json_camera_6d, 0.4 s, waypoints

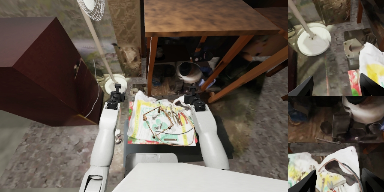R 367 -4 838, 8 -36 93, 99 -9 -13, 57. L -199 -25 839, 0 -40 92, 99 14 6, 58. Base. Camera 1072, -1 -51 -86
{"right": {"position": [0.367, -0.004, 0.838], "rotation": [-0.133, -0.928, -0.348, 0.988, -0.095, -0.126], "gripper": 0.057}, "left": {"position": [-0.199, -0.025, 0.839], "rotation": [0.149, -0.907, -0.394, 0.989, 0.137, 0.060], "gripper": 0.058}, "base": [0.000, 0.000, 0.000]}

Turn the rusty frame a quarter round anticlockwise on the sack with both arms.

{"right": {"position": [0.353, 0.021, 0.855], "rotation": [-0.175, -0.931, -0.319, 0.984, -0.158, -0.079], "gripper": 0.060}, "left": {"position": [-0.170, 0.019, 0.857], "rotation": [0.386, -0.823, -0.418, 0.857, 0.487, -0.167], "gripper": 0.060}, "base": [0.000, 0.000, 0.000]}
